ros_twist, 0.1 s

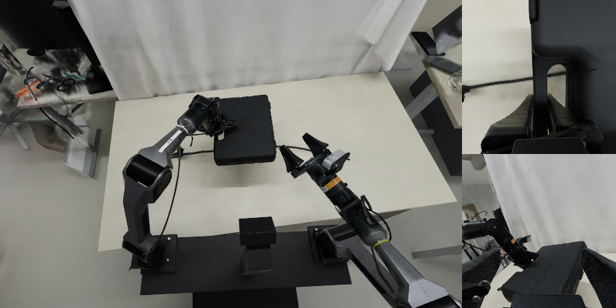R 236 -172 339, 84 53 9, 52 -78 -35, 100. L 398 68 166, 21 -10 -97, -1 -100 10, 14. Camera -102 25 956, 45 -1 -89, -5 -100 -1

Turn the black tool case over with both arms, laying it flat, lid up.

right_twist: {linear: {x: 0.022, y: 0.069, z: -0.002}, angular: {x: 0.19, y: 0.21, z: 0.30}}
right_gripper: {position: 0.100}
left_twist: {linear: {x: -0.032, y: 0.091, z: 0.083}, angular: {x: -0.11, y: -0.18, z: -0.37}}
left_gripper: {position: 0.000}
